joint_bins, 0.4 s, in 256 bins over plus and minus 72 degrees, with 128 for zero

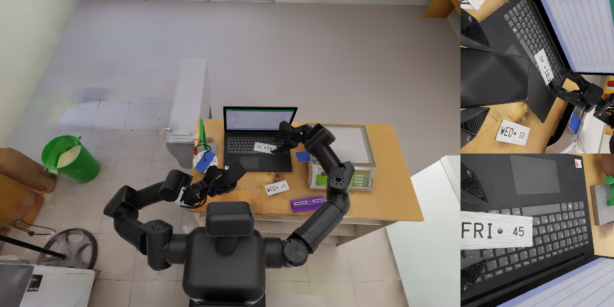R joints 83 -133 -70 -63 -52 7 61, 594 -229 52, 12 58 -81, 98 -17 3, 70. L joints -43 51 -39 -148 109 53 55, 359 1 146, 58 -58 -58, -71 -71 0, 76. Camera -115 -23 1255, 48 2 -88, 4 -100 0

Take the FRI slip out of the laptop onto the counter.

130 127 128 129 128 127 127 172 128 128 128 128 128 128 128 161
